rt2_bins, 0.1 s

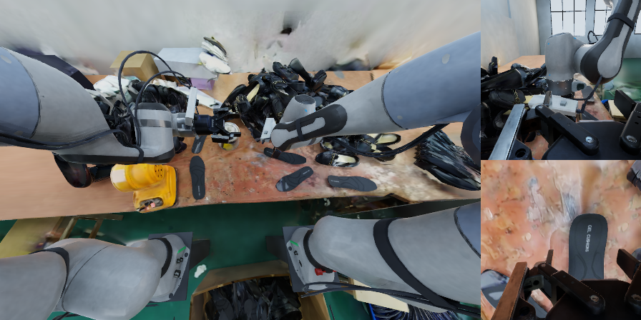R 460 -216 56, 1 7 -100, 95 -32 -1, 88. L 422 -20 316, 0 -100 -2, -100 0 -1, 88. Camera 66 6 701, 47 -4 -88, -5 -100 2

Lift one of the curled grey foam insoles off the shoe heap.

0 128 128 128 128 128 128 0 128 128 128 128 128 128 0
